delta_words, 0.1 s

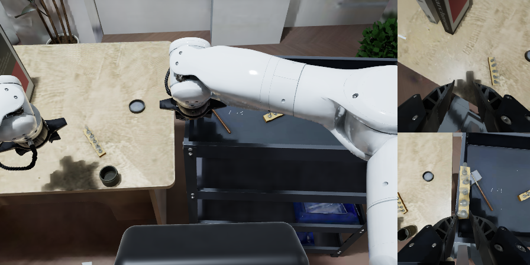R -9 663 520, 1 94 34, 100 -2 3, 21. L -381 702 453, -18 94 31, 86 0 51, 34. Camera 832, 1 82 58, 100 -1 0

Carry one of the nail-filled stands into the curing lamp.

R right 43 up 6 away 1 cw 12 close 21 L right 36 down 16 away 16 tipnear 1 ccw 1 open 1
